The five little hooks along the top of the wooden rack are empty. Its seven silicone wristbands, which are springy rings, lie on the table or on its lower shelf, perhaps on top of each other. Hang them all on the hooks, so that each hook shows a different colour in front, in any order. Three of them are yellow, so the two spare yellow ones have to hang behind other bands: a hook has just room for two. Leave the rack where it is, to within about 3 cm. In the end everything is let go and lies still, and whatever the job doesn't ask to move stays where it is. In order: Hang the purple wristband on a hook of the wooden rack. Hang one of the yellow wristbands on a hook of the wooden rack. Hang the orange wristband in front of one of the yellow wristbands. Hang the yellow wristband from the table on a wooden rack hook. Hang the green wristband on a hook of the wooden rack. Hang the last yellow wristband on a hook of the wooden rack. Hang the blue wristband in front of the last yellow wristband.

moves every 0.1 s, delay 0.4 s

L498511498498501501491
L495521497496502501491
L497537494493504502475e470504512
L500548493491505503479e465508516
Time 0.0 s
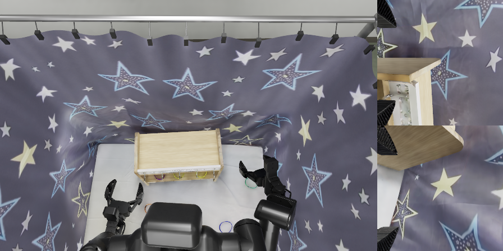C569 R571795324478561576597504526105e566780205 L433787299514523596599499486105e415738160

L516549493490506503472
L527543494491505503481
L536538495493505502476
L538538496493504501483
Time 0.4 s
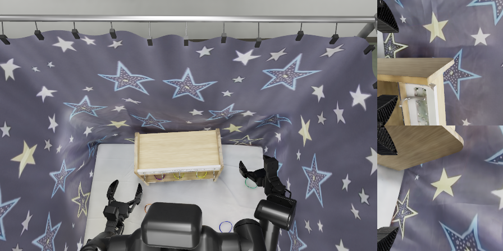C569 R571795324478561576597504526105e566780205 L432801297518532593598500481084e410741162

L539538496493504501476
L538536496493504501483e503526516
L538536499493504502476e504528519
L539536502493505502483
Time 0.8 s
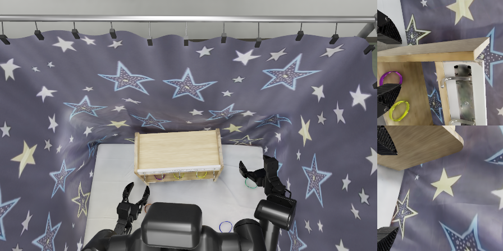C569 R571795324478561576597504526105e566780205 L445818294522544587597501475057e407749168

L527524516495504501486
L514512529498502500493
L505502529
L502501520e496513518
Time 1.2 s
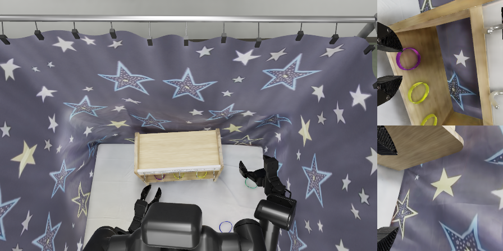C569 R571795324478561576597504526105e566780205 L460834294526554580595501469031e410760174

L501501509e493506511
L500500504
hold
hold
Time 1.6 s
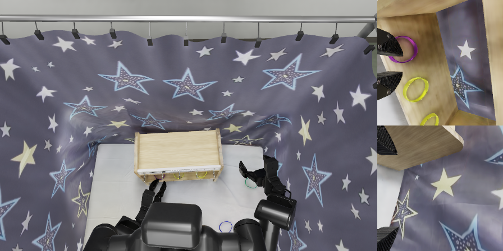C569 R571795324478561576597504526105e566780205 L463837303527556579595500468025e412768181

hold
L501506503502500499500
L503512506505500498500
L504518508507499497500
L504520509508499497500
L504519510505500499500e500512517
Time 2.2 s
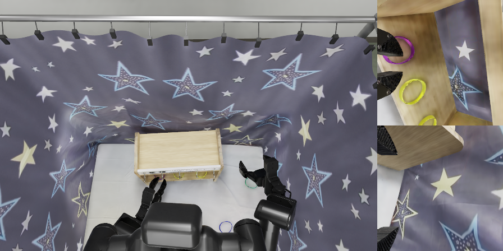C569 R571795324478561576597504526105e566780205 L463837305527554580595500467025e411770184

L504517510e497511519
L504510510
L503506506
L502503503501500499476
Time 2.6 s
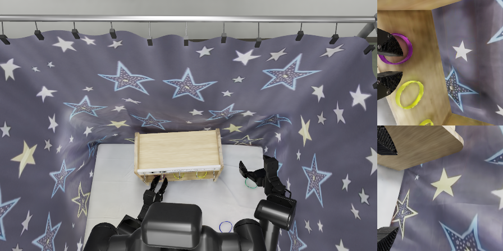C569 R571795324478561576597504526105e566780205 L465845309528546584595500469025e413773188

L502501501501500499476
L501501499500500500485e493500505
L501502498e493500504
L501502498
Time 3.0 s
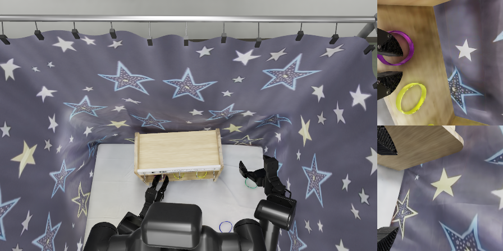C569 R571795324478561576597504526105e566780205 L465847312528544585595501468016e412775192

L501502498
L501502498
L501502498
L500502498
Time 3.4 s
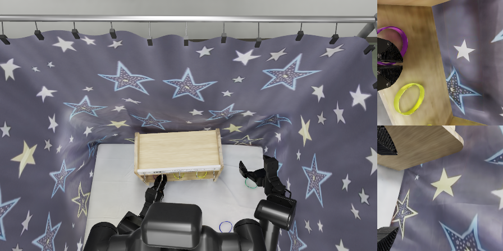C569 R571795324478561576597504526105e566780205 L465847312528544585595500468004e411776193

L500502498
L500502499
L500502499
L500502499
hold
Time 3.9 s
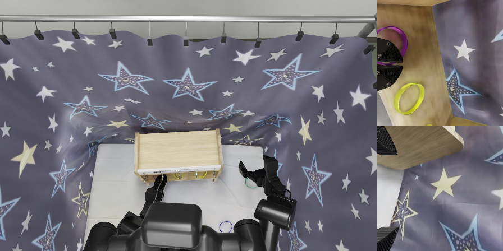C569 R571795324478561576597504526105e566780205 L466847312528544585595501468004e410775192

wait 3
L499494493
L497486487
L499484469
L500485457503499499497
L508482455511502501497
L514475462518505503497
L517473472521506504497
L517472481522506504497
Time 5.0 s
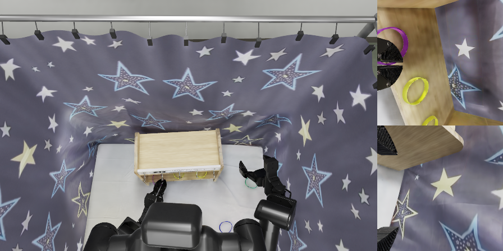C569 R571795324478561576597504526105e566780205 L466843299528544585595501468004e408770187

L517471487522507503497
L517470490523507503497
L516470494523506504497
L517470497523506504497
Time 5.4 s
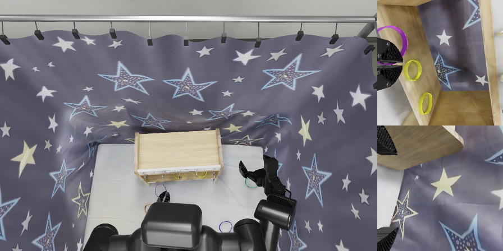C569 R571795324478561576597504526105e566780205 L473833286534520592591518463004e408767182

L517469502523506503497
L516469505523506503497
L516468507524506503497
L516468507524506503497
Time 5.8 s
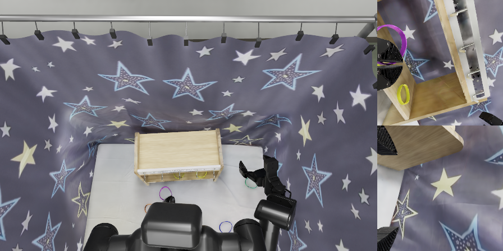C569 R571795324478561576597504526105e566780205 L480822282543494590585537462004e408771187

L514471508521506503497
L513474507518505502497
L509480505513504501497
L506485504509503500497
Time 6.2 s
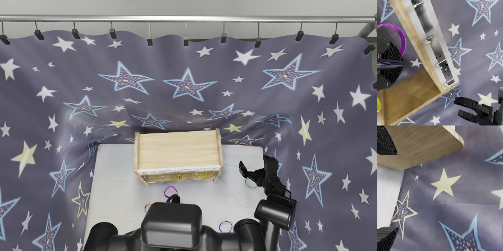C569 R571795324478561576597504526105e566780205 L487810282552469580579554470004e409775194

L503490502505501500497
L501493502
L500495501
L499495502
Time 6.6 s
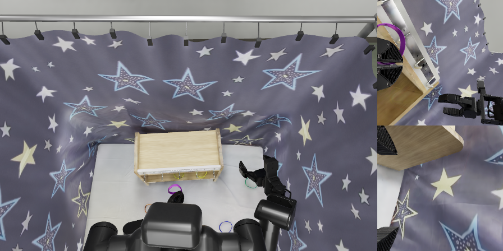C569 R571795324478561576597504526105e566780205 L491804284558457570575562476004e409778200

L499495502
L499495502
L500496501
L500498501
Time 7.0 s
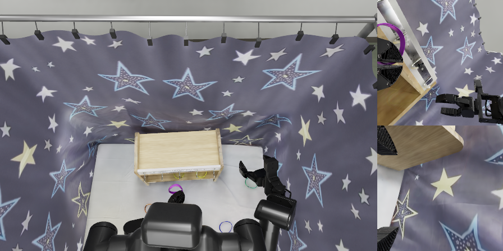C569 R571795324478561576597504526105e566780205 L492803284558457569575562476004e409778200

hold
hold
hold
hold
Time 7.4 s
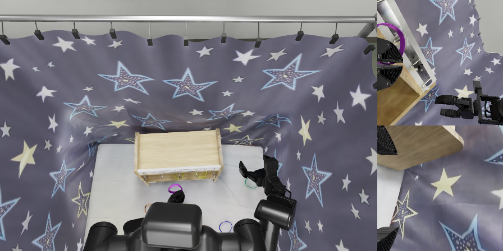C569 R571795324478561576597504526105e566780205 L492802284558456569575562477004e408778200

L505498502499502501497
L510496504498504503497
L510493509499504503497
L509495512499503503497
L504498516
L500500517
L499505515
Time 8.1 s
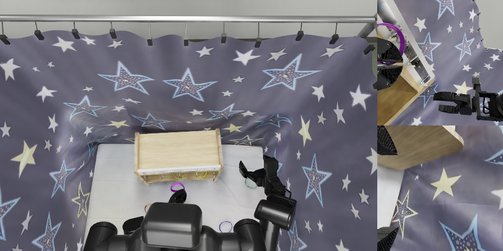C569 R571795324478561576597504526105e566780205 L495801286562459567571564472004e408779201

L500508511
L500508508
L501506505
L501503502500500500514
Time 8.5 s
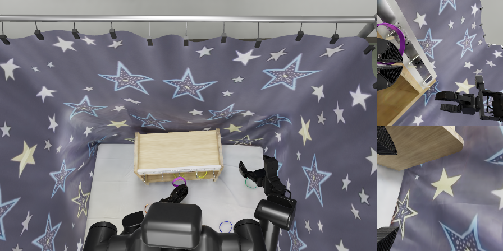C569 R571795324478561576597504526105e566780205 L496801292564461566570565471004e408780204

L501502500500500500511
L501501500500500500508
hold
hold
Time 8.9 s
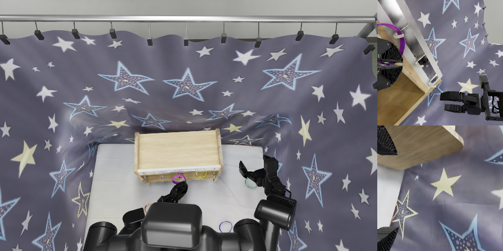C569 R571795324478561576597504526105e566780205 L495804295564461566570565471006e409781207

hold
hold
hold
hold
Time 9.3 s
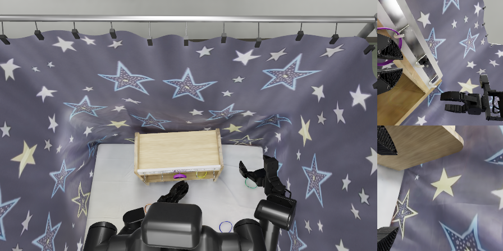C569 R571795324478561576597504526105e566780205 L496804295564460566570565472013e409781208

L496504490499500500500
L492507480
L490517481488499500505
L490523490478498499505
L491524497476497499505
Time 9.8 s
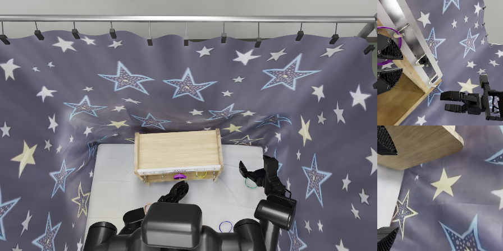C569 R571795324478561576597504526105e566780205 L495804294563460566570565472013e409781206

L493523502477497499500
L494522504477497498500
L494522504477497499500
L494522503477497499500
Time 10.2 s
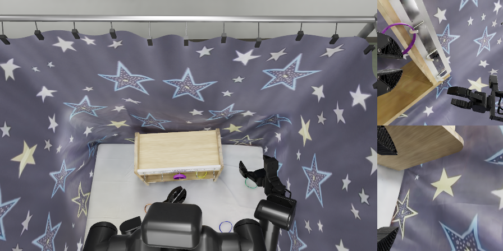C569 R571795324478561576597504526105e566780205 L492813289562478576572555458018e407777199

L494521503477497499500
L494521504477497499500
L494519505478497498500
L494519508478497498500
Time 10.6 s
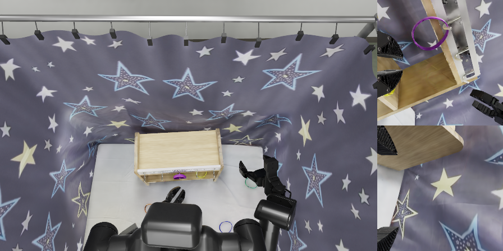C569 R571795324478561576597504526105e566780205 L490823291558504581575536445019e407773191

L494519511477497499500
L495512521483498499505
L496506529489498499505
L496502528496498500500
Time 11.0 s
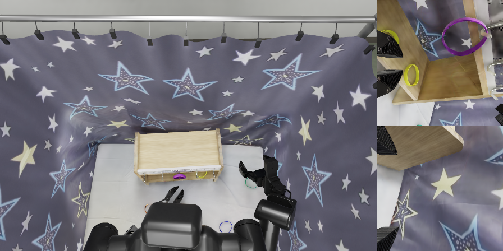C569 R571795324478561576597504526105e566780205 L488834293556531577578513439019e408771188

L498497522
L499499511
L499500504
hold
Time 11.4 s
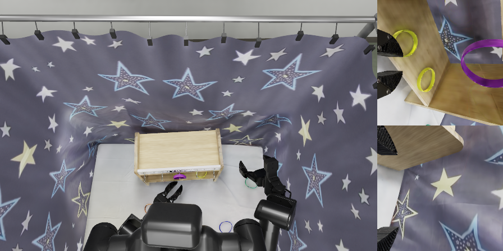C569 R571795324478561576597504526105e566780205 L486838302554544572580500440023e410773190

hold
hold
hold
L502505504499501499500
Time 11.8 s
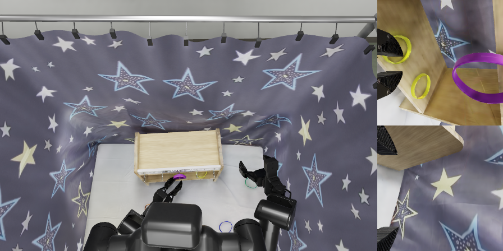C569 R571795324478561576597504526105e566780205 L486838304554544572580501440024e411775192

L505510508
L506512512500501500500
L509514511499502500500
L509514511
L508513511e501508518
L506509507e497506516
L504506505
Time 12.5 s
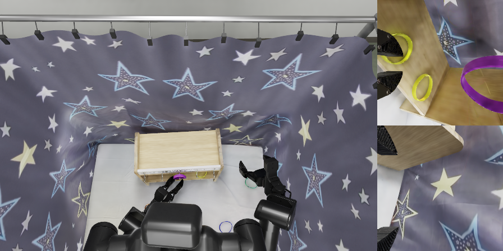C569 R571795324478561576597504526105e566780205 L488843308556544570579499438024e412778196

L503503502501501500476
L501500501501500500476
L500500500500500500485
Le496500503
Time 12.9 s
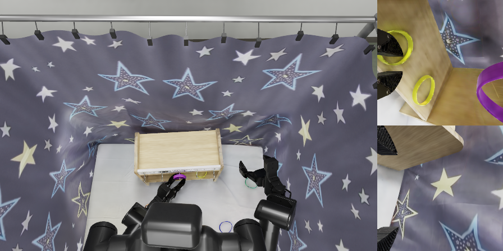C569 R571795324478561576597504526105e566780205 L490848311556545570578499438024e413780202

hold
hold
hold
hold
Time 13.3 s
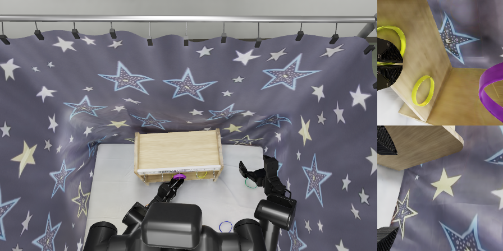C569 R571795324478561576597504526105e566780205 L490847312556544570579499438003e413781203

L498493494
L495485489
L496485471
L497489456502500500498
L496484453511500500498
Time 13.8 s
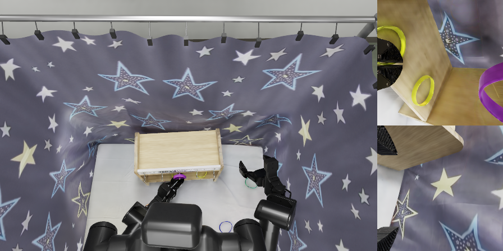C569 R571795324478561576597504526105e566780205 L490847310556545570578499438003e411779201

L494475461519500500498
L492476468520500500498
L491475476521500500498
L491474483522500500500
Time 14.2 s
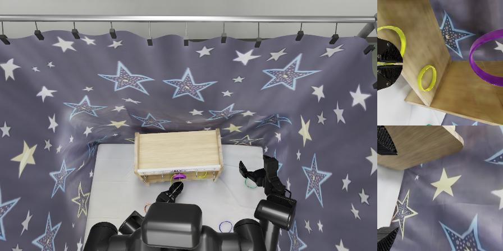C569 R571795324478561576597504526105e566780205 L489839297556538574579505438003e407774193

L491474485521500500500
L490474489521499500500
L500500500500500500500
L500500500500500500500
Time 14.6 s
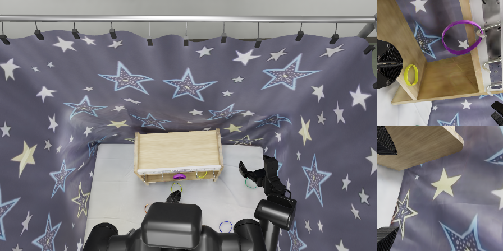C569 R571795324478561576597504526105e566780205 L486827287555513583579526444000e403769188

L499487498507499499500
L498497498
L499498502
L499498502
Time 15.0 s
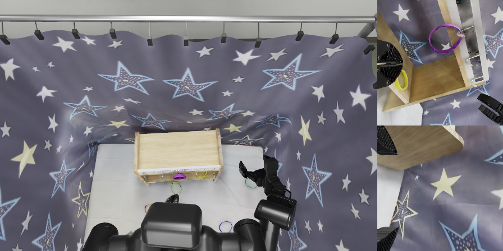C569 R571795324478561576597504526105e566780205 L485822284555502584579533448000e403769189

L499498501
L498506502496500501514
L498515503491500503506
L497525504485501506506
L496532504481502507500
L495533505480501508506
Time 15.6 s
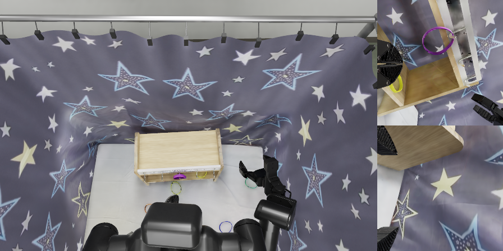C569 R571795324478561576597504526105e566780205 L485823284555503584578534448002e402769188

L496534505480501508506
L496533505480501507509
L496533506480501508506
L497531508480501508508
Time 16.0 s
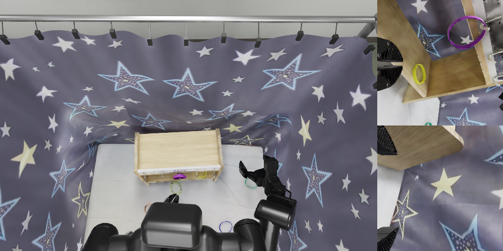C569 R571795324478561576597504526105e566780205 L483837285555531578574526438007e402768187

L497530509480501507506
L497526510483500506507
L499522509486500505505
L501516506490501504500
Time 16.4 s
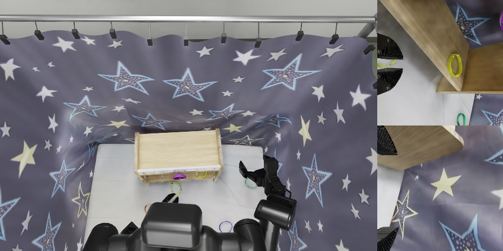C569 R571795324478561576597504526105e566780205 L481853285551560561570512429016e404770189

L501511505494501503500
L501506502497500501500
L501502501
hold
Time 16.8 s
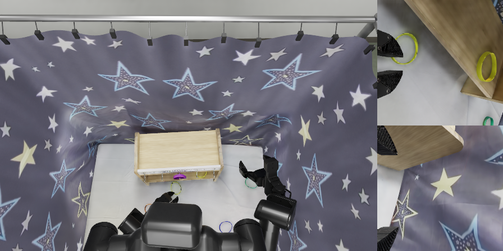C569 R571795324478561576597504526105e566780205 L480863288547576546569502427022e408776195

hold
hold
L503505502499501500500
L506511504
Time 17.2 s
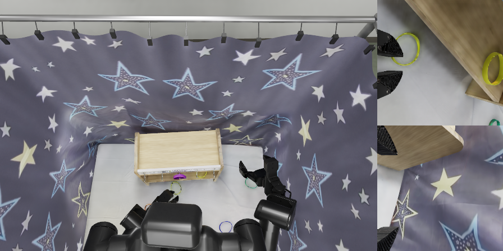C569 R571795324478561576597504526105e566780205 L480865288546577544568501427022e409778199

L510514507500502500500
L512516507499503500500
L510515508
L509514509
L507510506
L505507505
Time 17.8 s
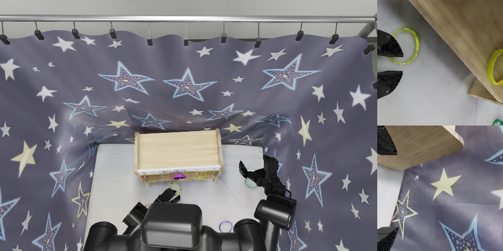C569 R571795324478561576597504526105e566780205 L483871290547578541566499425022e412780202

L502503503501500500478e497501507
L501501501501500500478e495500505
L500500500500501500486
hold
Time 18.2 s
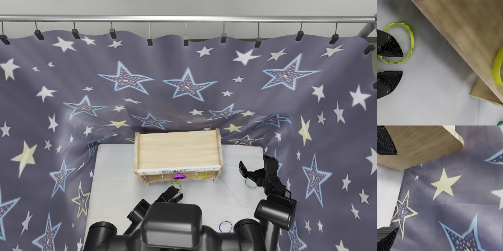C569 R571795324478561576597504526105e566780205 L486875293547578540566499425022e414782207

hold
hold
hold
hold
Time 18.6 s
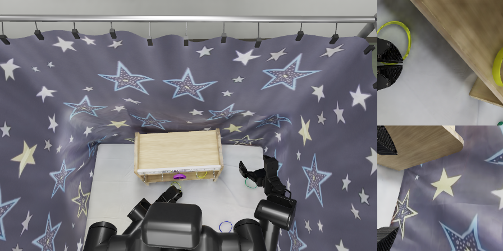C569 R571795324478561576597504526105e566780205 L486875293548578541566499425003e413782208

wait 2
L499489499501499500498
L498479499502499500498
L493470495511496497498
L487467491520492495498
L484474479521491495498
L484477480521492495498
L483478481520492495498
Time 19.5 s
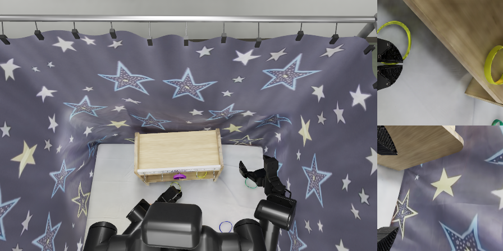C569 R571795324478561576597504526105e566780205 L485866294547573549568505427003e411780202

L483476483520492495498
L484472486521492495498
L484469489521492495498
L486465492521492495498
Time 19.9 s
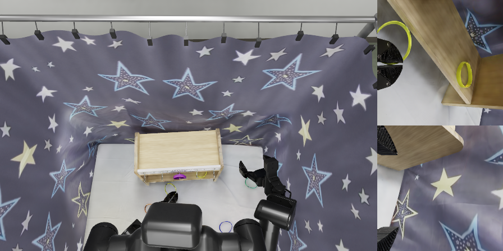C569 R571795324478561576597504526105e566780205 L479854288543548576578522442003e406772190

L486461494521492495498
L486456498521492495498
L486452502521492495498
L485448504522491494498
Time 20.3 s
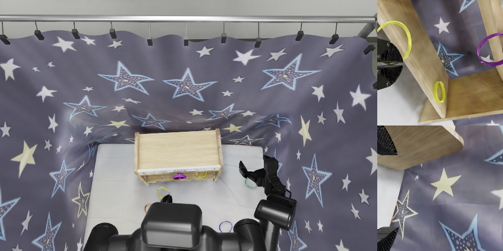C569 R571795324478561576597504526105e566780205 L472839284535517592586533461003e406770187

L485447505522491494498
L487453505519493496498
L489458505517494496498
L492469503513495497498
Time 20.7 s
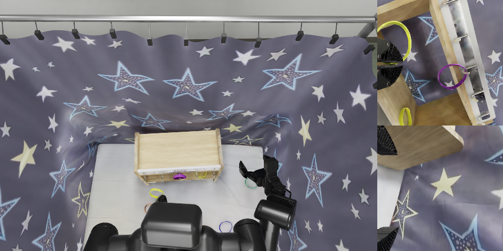C569 R571795324478561576597504526105e566780205 L466818284522484596592535484003e408771188

L495479503509497498498
L497489502504499499498
L499495502
hold
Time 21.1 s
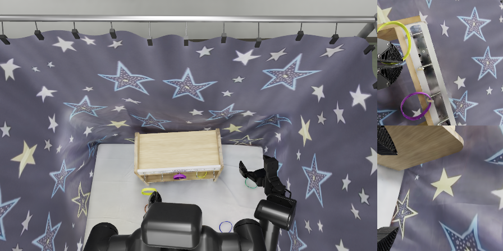C569 R571795324478561576597504526105e566780205 L461802285512461591595533501003e409772189

hold
hold
L500500502497501501498
L499500504495503502498
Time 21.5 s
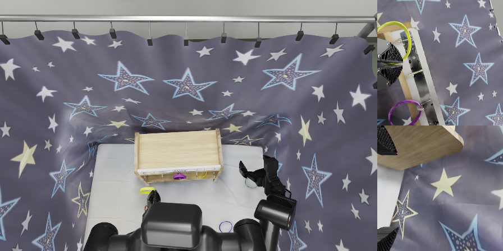C569 R571795324478561576597504526105e566780205 L460799285511457590595532503003e409772189

L498499504493504504498
L498499506491505505498
L498499508492505504498
L498498510493504503498
L498500514496502502498
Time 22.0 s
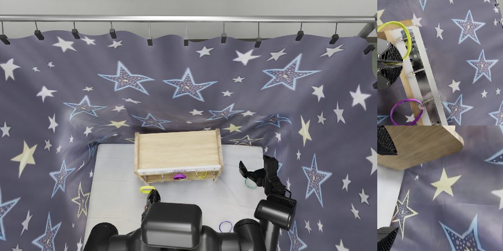C569 R571795324478561576597504526105e566780205 L460799287516464592594535497003e406770187

L499501515
L499505515
L499508512
L501507508
